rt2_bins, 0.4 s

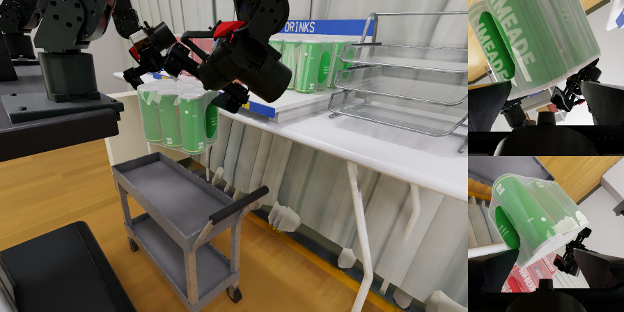R 227 -214 86, 15 87 -47, -71 43 56, 86. L 233 -66 85, -22 -91 -35, 83 -37 43, 86. Camera -86 -667 205, 61 65 -45, 73 -68 2

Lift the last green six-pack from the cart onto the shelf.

0 127 120 150 126 128 127 0 128 120 151 129 128 124 0
